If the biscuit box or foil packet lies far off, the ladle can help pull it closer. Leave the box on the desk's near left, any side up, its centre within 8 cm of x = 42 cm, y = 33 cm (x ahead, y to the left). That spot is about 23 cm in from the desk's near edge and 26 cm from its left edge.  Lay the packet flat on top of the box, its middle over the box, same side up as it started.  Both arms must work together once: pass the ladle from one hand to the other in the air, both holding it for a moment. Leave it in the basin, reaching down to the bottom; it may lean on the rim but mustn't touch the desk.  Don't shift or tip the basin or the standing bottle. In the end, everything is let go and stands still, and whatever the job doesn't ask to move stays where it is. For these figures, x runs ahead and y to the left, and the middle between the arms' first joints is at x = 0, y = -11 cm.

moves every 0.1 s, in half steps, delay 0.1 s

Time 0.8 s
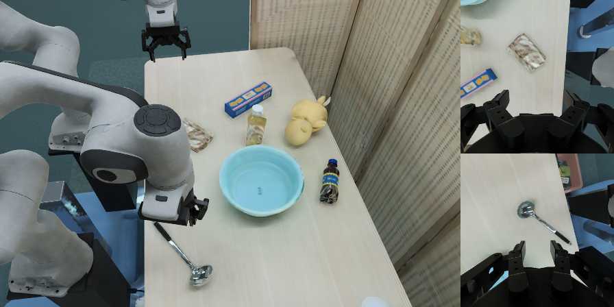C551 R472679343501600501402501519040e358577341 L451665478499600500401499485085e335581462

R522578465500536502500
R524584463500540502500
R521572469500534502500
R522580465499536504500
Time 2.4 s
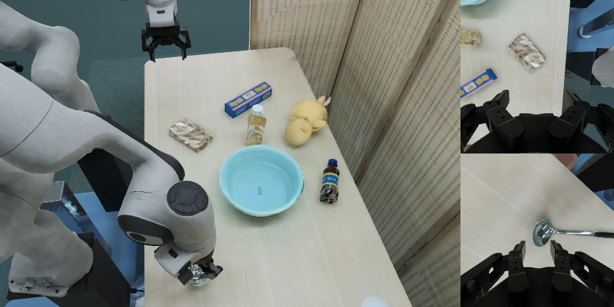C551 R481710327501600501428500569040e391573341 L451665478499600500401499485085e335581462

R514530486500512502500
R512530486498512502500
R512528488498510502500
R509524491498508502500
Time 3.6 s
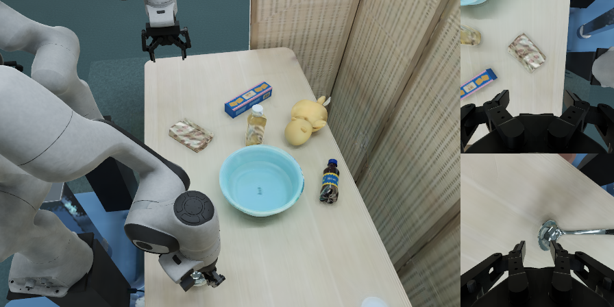C551 R483715325500600500433500575040e398574339 L451665478499600500401499485085e335581462

R502500500
hold
hold
hold
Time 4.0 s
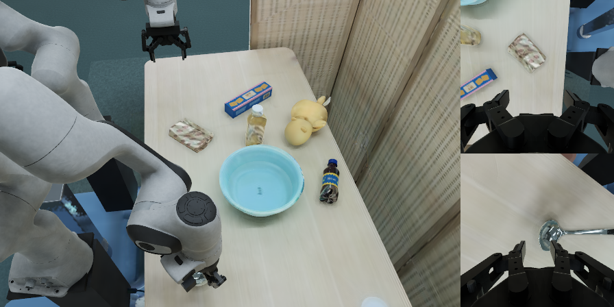C551 R484716325500600500433500575040e399575339 L451665478499600500401499485085e335581462

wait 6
R498524502
R497548504
R497568504
R497580504
R497576504
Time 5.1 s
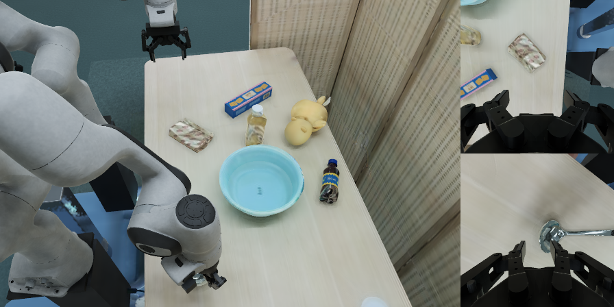C551 R484720325501600499433501574040e402576339 L451665478499600500401499485085e335581462

R500566502
R502544502
R504526501
R506514501
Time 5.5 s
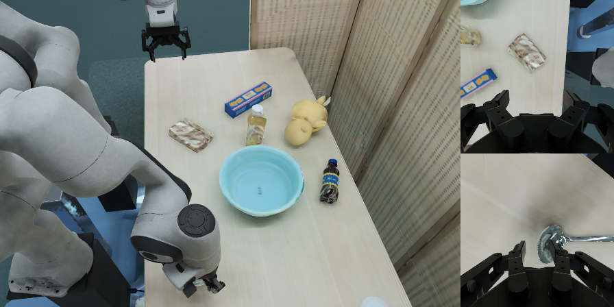C551 R483728325500600500433500574040e410578337 L451665478499600500401499485085e335581462

R506508501
R506506501500502500460
R506506501500502500460
R506508501500502500463
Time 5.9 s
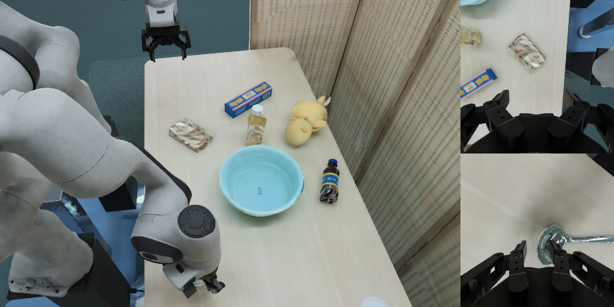C551 R483728325500600500434500575032e411578337 L451665478499600500401499485085e335581462

R504508501500500500472
R502506500500500500481
R502504500500500500490
R502500500500500500494
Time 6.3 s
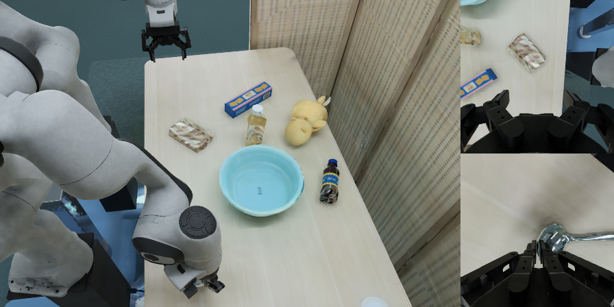C551 R483729325500600500434500575006e412578337 L451665478499600500401499485085e335581462

R502498500500500500494
R500498502500500500494
hold
hold
hold
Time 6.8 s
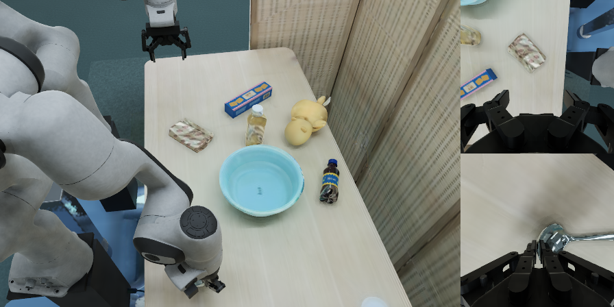C551 R484729325500600500434500575006e412579337 L451665478499600500401499485085e335581462

hold
R498476500
R498454500
R501432518500504500494
R502414537502508500494
R498424538502506500494
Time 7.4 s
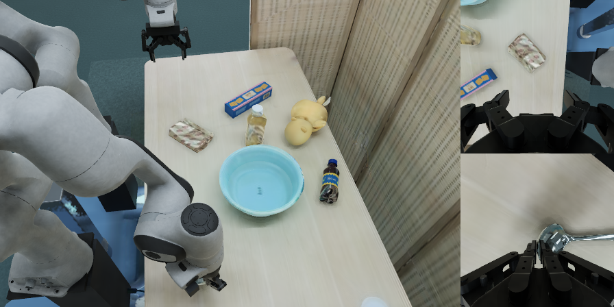C551 R485726326501600499435501576006e410578338 L451665478499600500401499485085e335581462

R498430552502508502494 L516508474496498499465
R498440564502512502494 L532514450492496497465
R501444575502514502494 L548522426488492496468
R499456562502512502494 L542520436490494498477
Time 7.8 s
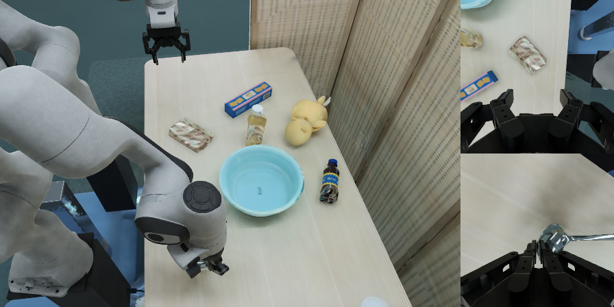C551 R487718332501600499437501578006e402575340 L452666476499600499401499485073e335581462

R499454562502512502494 L545522432488492498487
R500452565502514502494 L549522429486492498500
R501446571504516503494 L557524420484490498500
R499454559504512503494 L546520434488492498500
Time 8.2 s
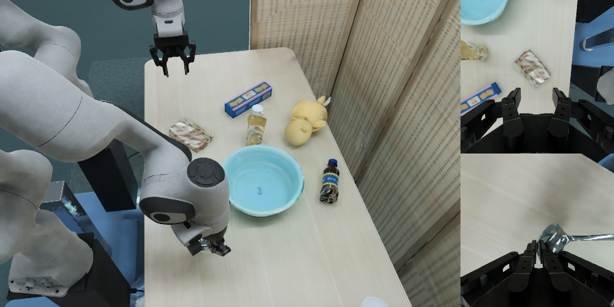C551 R488713342501600499442502581006e399575342 L458668467501600494402500482050e340579464

R501452563504514503494 L547520432488492498500
R500452567504516503494 L549522429488490498500
R503448575504516503494 L555524419486490496500
R499456562504512503494 L544520434488492498500
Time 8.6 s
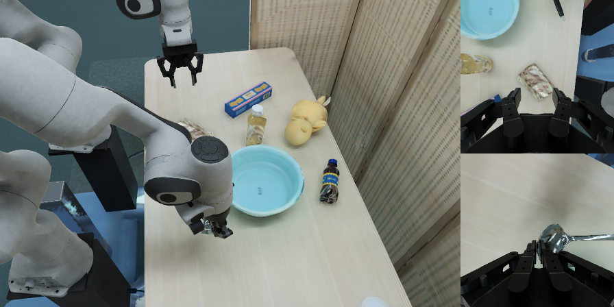C551 R491707352502600498448502585006e396574344 L465672455503599487402500479050e348576464

R500454565504514503494 L547522432488492498500
R500452567505516505494 L551522429488490498500
R501446575505516505494 L557524420486488498500
R499454562505512505494 L547520432488492498500
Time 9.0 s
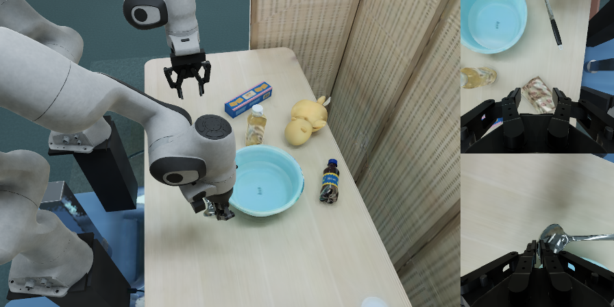C551 R492701361502600498453503588006e394574346 L471674446505598482403501475050e355575465

R500454565504514503494 L547522430488492498500
R500452569503514505494 L552522427486490498500
R499450571503516505494 L552522423486490498500
R499456562503512505494 L546520434488492498500
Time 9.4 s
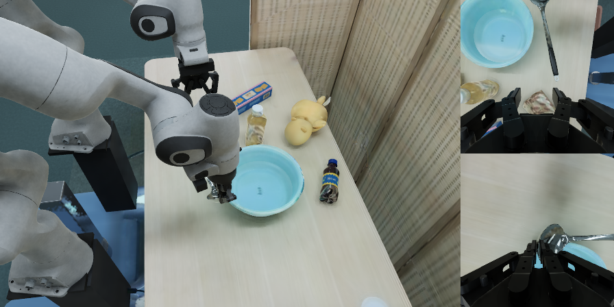C551 R494696371502600498459503591006e394574347 L477677436507597477404501472050e362573464

R497460556505512505494 L533516454492494499500
R497466548505510505494 L520510475494494499500
R495470544505510505494 L512504488496496499500
R496474540505508505494 L507500491
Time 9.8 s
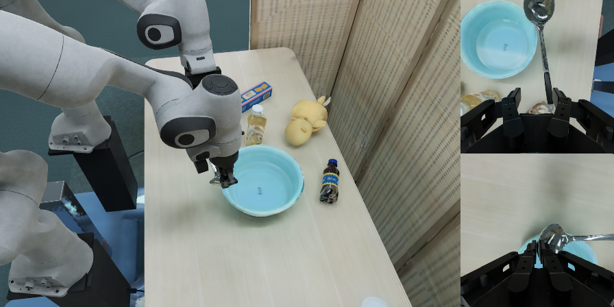C551 R496691379502600498464503593006e393574348 L481679430508596474404500471050e368573463

R495478536505508505494 L505500493
R493482531505506507494 L505500493
R493484529503506507494 L505502495
R494486527505506507494 L503502494
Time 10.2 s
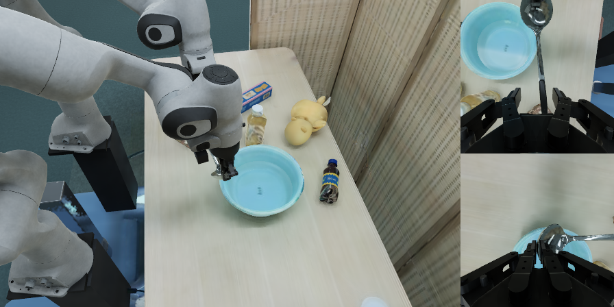C551 R497688382503600498466503594006e393574348 L482679430509596473405500470050e368573463

R494486527505504507494 L503502496
R494488525505504507494
R493492521505504507494
R491494519503502507494
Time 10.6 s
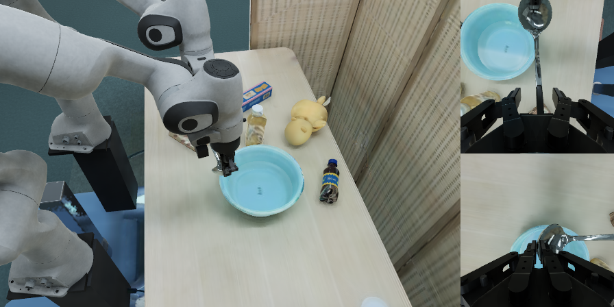C551 R497686385503600498468503595006e393574349 L482679429509596473405500469050e369573463

R492496515503502507494
R492496513503502507494
R492496511503500507494
R491496509503500507494
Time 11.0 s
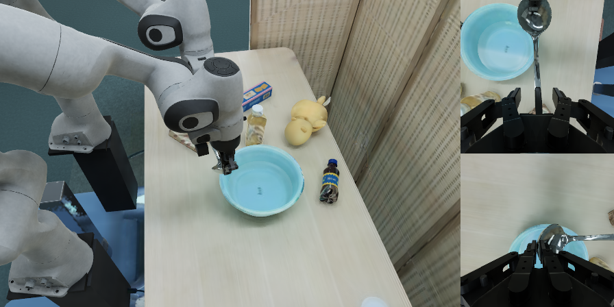C551 R497686386502600498469503595006e393574349 L482679429509596473405500469050e369573463

R493498509505500505494
R495498507
hold
hold
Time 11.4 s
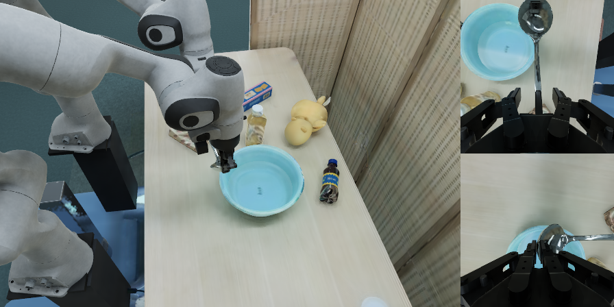C551 R496686387500600500470500595006e394574349 L482679429509596473405500469050e369573463

hold
hold
R501500496
R501500496
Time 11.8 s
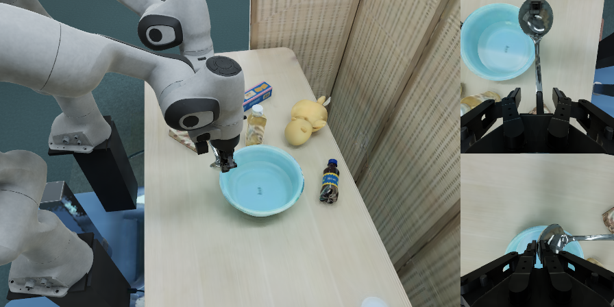C551 R496686387500600500469500595006e394574349 L482679429509596473405500469050e369573463

hold
hold
hold
hold
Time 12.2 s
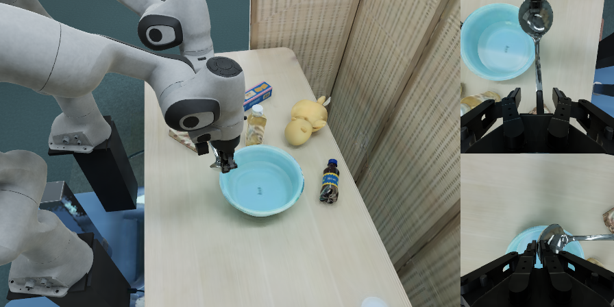C551 R496686387500600500469500595006e394574349 L482679429509596473405500469050e369573463

hold
L497524493498496500490
L496542489496494499490
L492554487496494499492
L490560486
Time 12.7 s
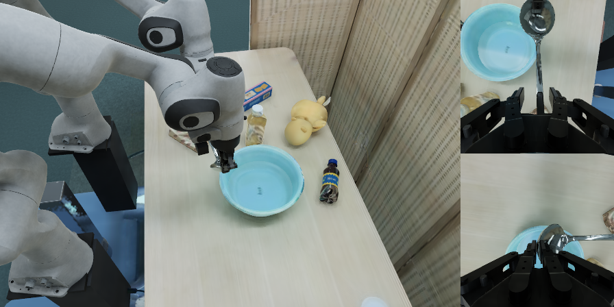C551 R496686387500600500469500595006e394574349 L483680428509596472405500468040e369573463

L492554487
L496544487
L498528490
L497524491
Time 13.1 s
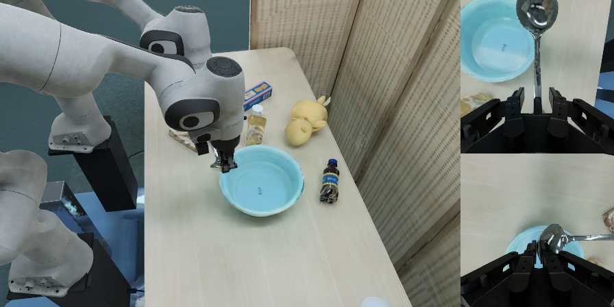C551 R496686387500600500469500595006e394574349 L482688427509595472406499465040e374573462

L497520493
L497522493
L495524493
L495526491
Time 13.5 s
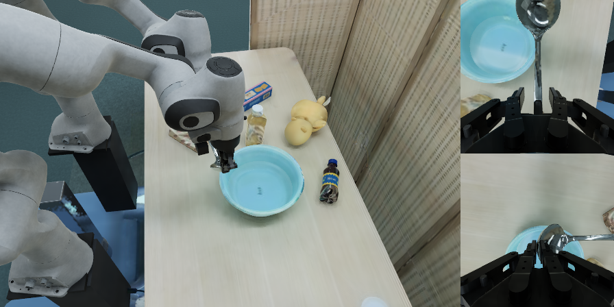C551 R496686387500600500469500595006e394574349 L483691426509595472406499465040e376573462

L495522493
L495516495
L494510497
L494506497
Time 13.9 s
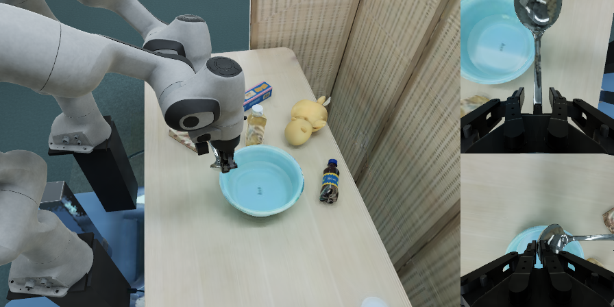C551 R496686387500600500469500595006e394574349 L483693425509595472406499465040e378574462

L494506497
L494504499498502498460
L496504499500500498460
L496502501500500498464
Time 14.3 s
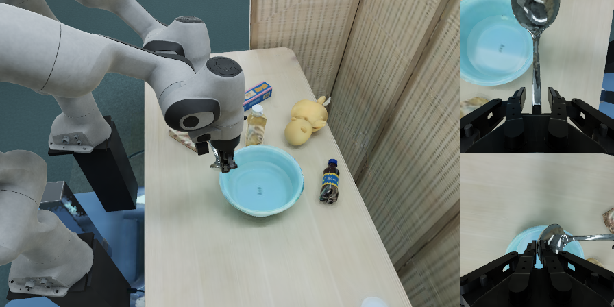C551 R496686387500600500469500595006e394574349 L483694425510595471406499466032e378574462

L498500502500500500473
L498498502500500500482
L498496502500500500488
L498496502500500500488
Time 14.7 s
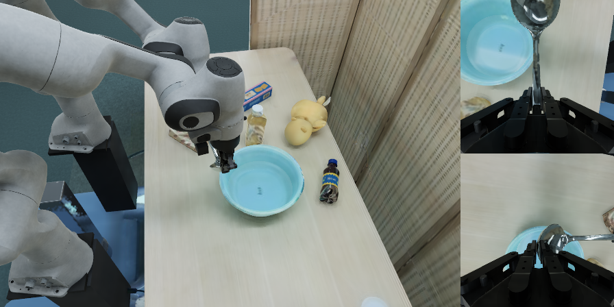C551 R496686387500600500469500595006e394574349 L482694425511595471406500466012e378574462

L498496502500500500488
L498496502
L498496502
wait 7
R502502498498500500524
R502502498498500500524
R502502498498500500522
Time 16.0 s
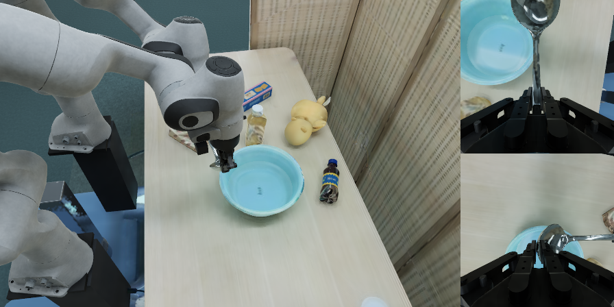C551 R496686387500600500469500595012e393574349 L482694425511595471406500466012e377574462

R502502498498500500514
R502502500498500500506
hold
hold
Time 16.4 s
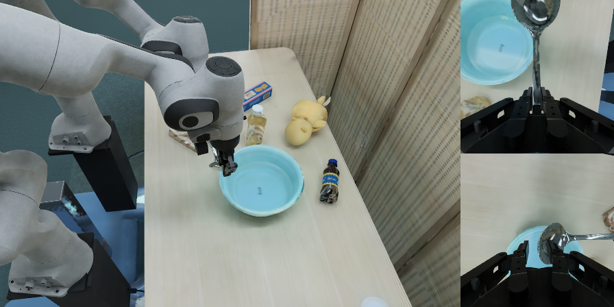C551 R496686387500600500469500595030e393574349 L482694425511595471406500466012e377573462

L504502499
L504502499
L504502499
L504502499
L504502499
R500472500 L504502499
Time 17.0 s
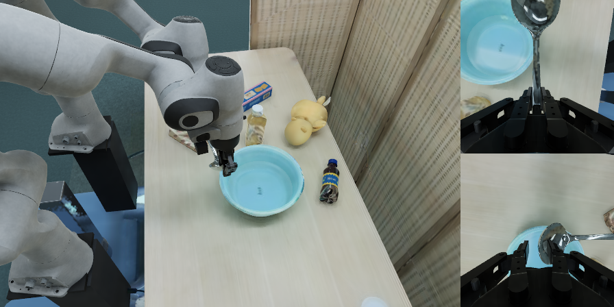C551 R496686387500600500469500595030e393574349 L482694425511595471406500466012e377573462

R500442500 L504502499
R500436500 L504502499
R484422483 L504502499
R469416465 L504502499
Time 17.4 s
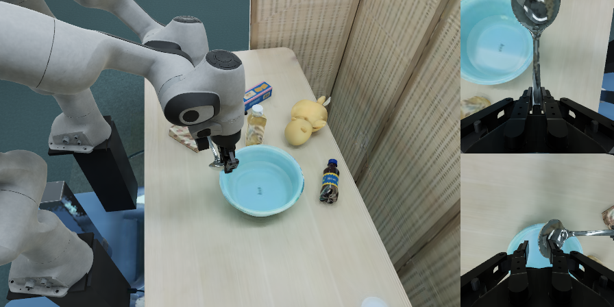C551 R497681387501600499469501595030e391574349 L482694425510595471406500466012e377573462

R465428462
R454440446 L529508494511498506490
R441456434506498503500 L556516488521494509490
R434470431505498505500 L571522485526490512490
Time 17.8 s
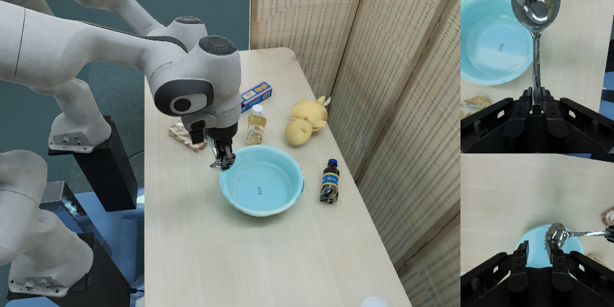C551 R495673383502600497470503595030e385573348 L482694425510596472406500466012e378574462

R424474426507498505500 L586528479530488515490
R420474427508498503500 L593534476532486517490
R423474434508498503500 L590534477530486517490
R421474433508498501500 L595534476530486517490
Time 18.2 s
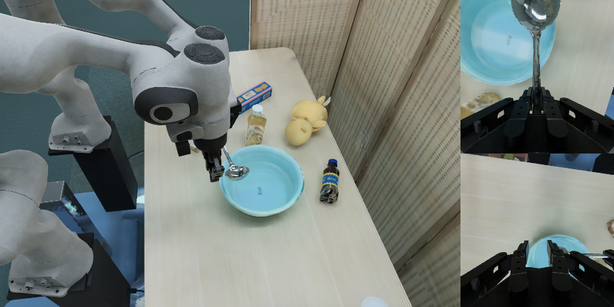C551 R487670370501600496470504595030e374574346 L493697423504599490407500463012e392577459

R419474433510496502500 L597534474532486515490
R423476438510496502500 L591532473530486515490
R438482458510496502500 L587546475528486512490
R454486481508496501500 L580560478526488512490
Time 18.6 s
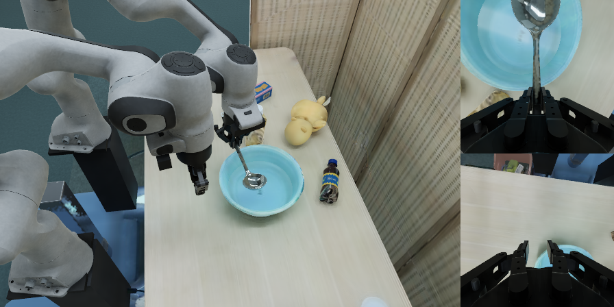C551 R480667361501600496470504595030e365575345 L504701421497600504409499458012e407583456

R468492499508496501500 L571564483523490510490
R477494505508496503500 L552568488515492506490
R481496507508496503500 L534562491510494502490
R483494507510496503500 L519550495506494501490
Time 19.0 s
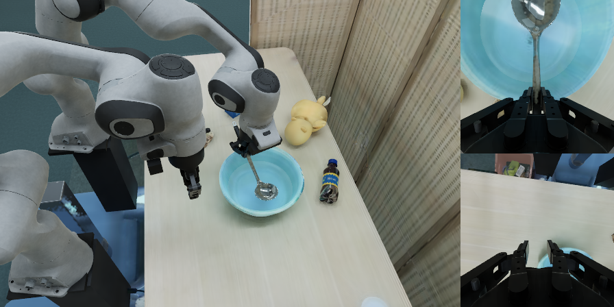C551 R477666358501600496470504595030e360577345 L513711419491598515411499455012e421593451

R485494506508498503500 L510538498
R490494502506500501500 L510526498
R494496501 L509518495
L509516495
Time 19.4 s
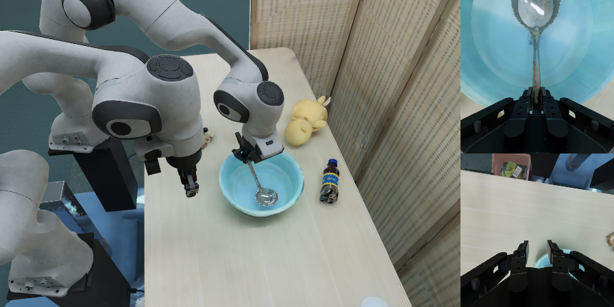C551 R475666359500600499469501595030e358577345 L514718419488598517411497454012e425597450

L509516493501498494490
L509518493501498494490
L509520493499498494490
L509516493499498494490
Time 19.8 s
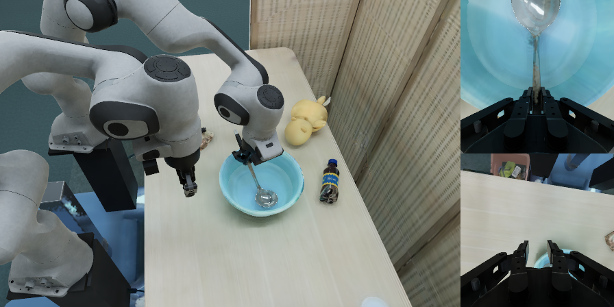C551 R474666359500600500469500595030e357577344 L514720419488598517411497454012e426598449

L509510493499498494490
L509506493501498494490
L507506493501498494528
L507506493501498494528
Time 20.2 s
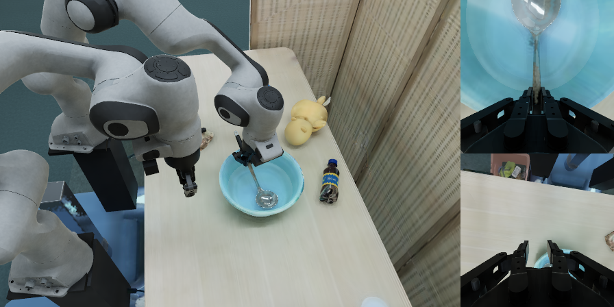C551 R474666359500600500469500595030e357577344 L515721419489598517411498454013e427599449

L505506495501498496528
L503504496500498498519
L500500500500500498510
hold
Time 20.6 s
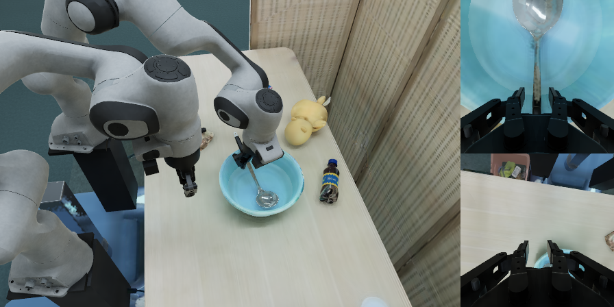C551 R474666359500600500469500595030e358577344 L515722418490598517412500453040e427599449

hold
hold
hold
hold
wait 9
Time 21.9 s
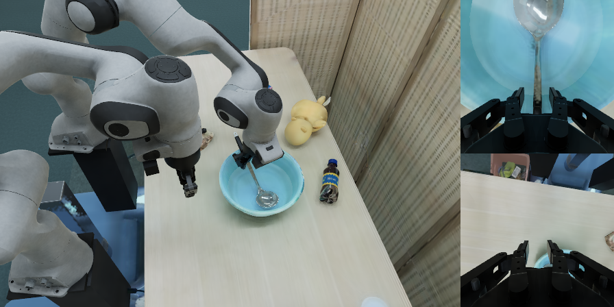C551 R474666359500600500469500595030e358577344 L515722418491598518412500453040e427599449

hold
hold
hold
hold
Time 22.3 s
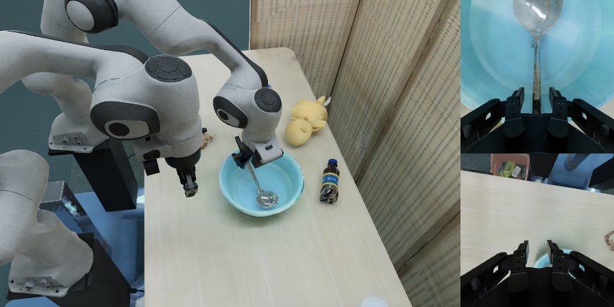C551 R475666359500600500469500595030e358577344 L515722418491598518412500453040e426598449

L502464500
L504426501
L524400518498488500536
L541388537498478500536
L557410551498468502533
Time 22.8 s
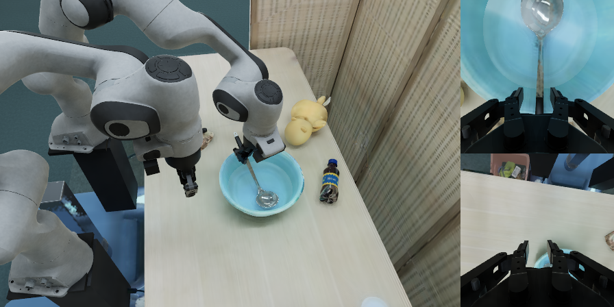C551 R475666359500600500469500595030e358577345 L516716419493598518412502453043e425596450

L568442557496462501524
L569472553495462503516
L569490551493458503507
L569498549493456503500
